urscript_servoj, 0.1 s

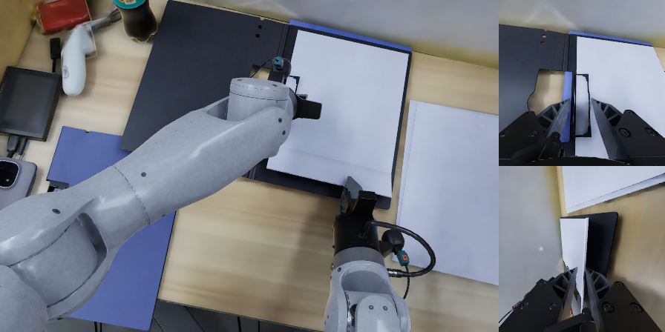R joints -116 -90 86 -102 94 -2 -12, 413 -159 44, 90 6 -44, -44 8 -89, 12. L joints 44 -84 -23 -56 -86 30 43, 559 -44 29, 53 -16 -83, -12 -99 11, 34. Camera 142 -22 874, 33 3 -94, 10 -100 0
servoj([-2.0188, -1.5782, 1.4937, -1.7835, 1.6479, -0.0402, -0.2124]) # right
rq_move(218) # right
servoj([0.7623, -1.4737, -0.3990, -0.9849, -1.5090, 0.5202, 0.7528]) # left
rq_move(149) # left

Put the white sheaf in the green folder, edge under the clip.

servoj([-2.0343, -1.5780, 1.4933, -1.7960, 1.6462, -0.0410, -0.2124]) # right
rq_move(222) # right
servoj([0.7604, -1.4756, -0.3994, -0.9857, -1.5083, 0.5184, 0.7511]) # left
rq_move(152) # left
